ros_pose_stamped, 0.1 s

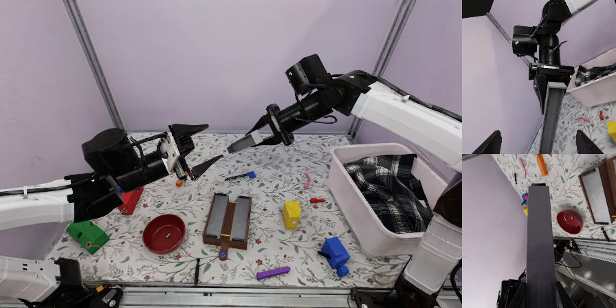R 279 -36 320, 6 81 -58, -54 -47 -70, 29. L 207 63 362, 44 -89 15, -66 -43 -62, 71. Camera -172 9 649, 77 2 -64, 2 -100 -1
right_pose: {position: {x: 0.2793, y: -0.0359, z: 0.3203}, orientation: {x: -0.850, y: 0.265, z: 0.104, w: 0.444}}
right_gripper: {position: 0.0285}
left_pose: {position: {x: 0.2070, y: 0.0629, z: 0.3620}, orientation: {x: 0.409, y: -0.510, z: 0.739, w: 0.162}}
left_gripper: {position: 0.0715}

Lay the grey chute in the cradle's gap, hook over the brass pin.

right_pose: {position: {x: 0.2540, y: -0.0216, z: 0.3491}, orientation: {x: -0.818, y: 0.253, z: 0.158, w: 0.492}}
right_gripper: {position: 0.0000}
left_pose: {position: {x: 0.1915, y: 0.0459, z: 0.3787}, orientation: {x: 0.349, y: -0.530, z: 0.757, w: 0.156}}
left_gripper: {position: 0.0702}
